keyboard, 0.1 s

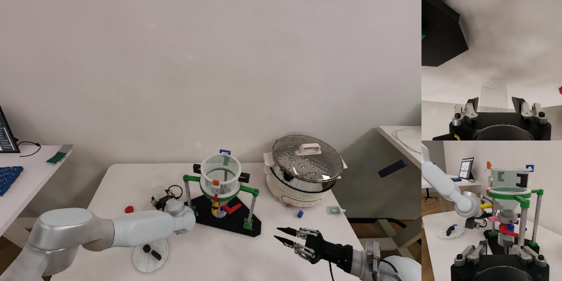R 210 633 290, -83 26 49, 51 0 86, 28. L -255 806 560, -50 49 72, -82 1 -57, 61. Camera 833, -1 65 76, 100 1 0

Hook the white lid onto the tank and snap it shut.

L> z2
